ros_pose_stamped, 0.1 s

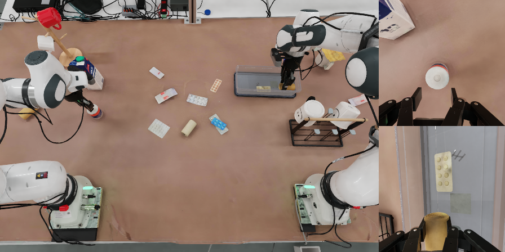R 507 -440 40, -42 2 -91, 91 -4 -42, 36. L 366 501 116, 0 -1 -100, -48 -88 1, 55. Camera -85 18 1038, 36 1 -93, 0 -100 -2
right_pose: {position: {x: 0.5066, y: -0.4399, z: 0.0402}, orientation: {x: -0.706, y: -0.675, z: 0.146, w: 0.157}}
right_gripper: {position: 0.0358}
left_pose: {position: {x: 0.3664, y: 0.5013, z: 0.1162}, orientation: {x: 0.969, y: -0.249, z: 0.000, w: 0.003}}
left_gripper: {position: 0.0551}

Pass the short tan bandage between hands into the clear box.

right_pose: {position: {x: 0.5070, y: -0.4419, z: 0.0401}, orientation: {x: -0.708, y: -0.673, z: 0.148, w: 0.156}}
right_gripper: {position: 0.0000}
left_pose: {position: {x: 0.3664, y: 0.5013, z: 0.1162}, orientation: {x: 0.969, y: -0.249, z: 0.001, w: 0.004}}
left_gripper: {position: 0.0547}
